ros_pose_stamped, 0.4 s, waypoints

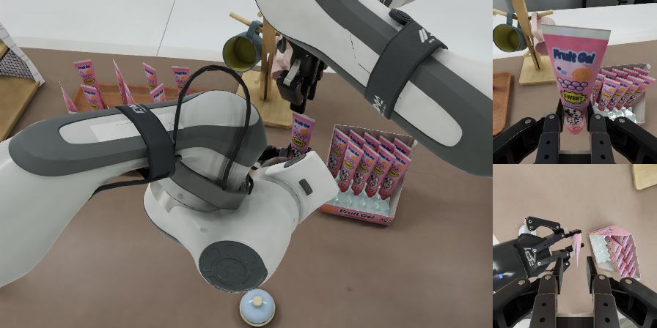R 460 -23 372, 0 1 -100, 91 -42 -1, 30. L 458 -28 240, 83 -20 -52, -23 -97 0, 28. Camera 2 2 851, 57 7 -82, 12 -99 -1
right_pose: {position: {x: 0.4599, y: -0.0227, z: 0.3717}, orientation: {x: -0.844, y: -0.536, z: -0.002, w: 0.007}}
right_gripper: {position: 0.0300}
left_pose: {position: {x: 0.4584, y: -0.0279, z: 0.2398}, orientation: {x: 0.865, y: -0.100, z: 0.488, w: 0.059}}
left_gripper: {position: 0.0275}

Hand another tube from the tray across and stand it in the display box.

right_pose: {position: {x: 0.4610, y: -0.0239, z: 0.3725}, orientation: {x: -0.849, y: -0.529, z: -0.002, w: -0.001}}
right_gripper: {position: 0.0303}
left_pose: {position: {x: 0.4604, y: -0.0242, z: 0.2500}, orientation: {x: 0.861, y: -0.101, z: 0.495, w: 0.060}}
left_gripper: {position: 0.0000}
